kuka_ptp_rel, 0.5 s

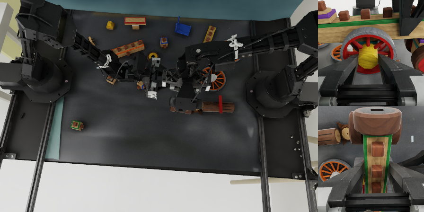R joints 6 7 10 4 74 -82, -54 -90 148, -7 -3 -100, 5 100 -3, 31. L joints 1 29 38 4 -65 -2, 1 -57 103, -4 -100 -4, -100 4 1, 27. Camera -307 -14 811, 27 1 -96, 7 -100 1

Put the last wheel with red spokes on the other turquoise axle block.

R: PTP_REL {A1 0.02, A2 -0.05, A3 -0.13, A4 -0.01, A5 0.26, A6 0.05}
R: GRIP(0.0)
L: PTP_REL {A1 -0.33, A2 -0.07, A3 0.21, A4 -0.38, A5 -0.12, A6 0.16}
L: GRIP(0.0)
